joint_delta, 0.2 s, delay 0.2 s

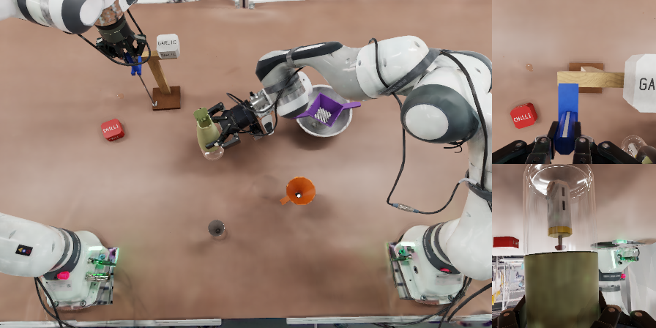R joints 28 45 22 -101 91 127 35, 333 140 136, -38 89 -23, -92 -39 0, 68. L joints -16 2 -6 -119 0 121 -26, 515 335 270, -1 0 -100, 9 -100 0, 18. Camera -82 9 1055, 33 0 -94, -1 -100 -1

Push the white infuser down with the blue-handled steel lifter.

R500500500500500500500460 L501497500493499510499525
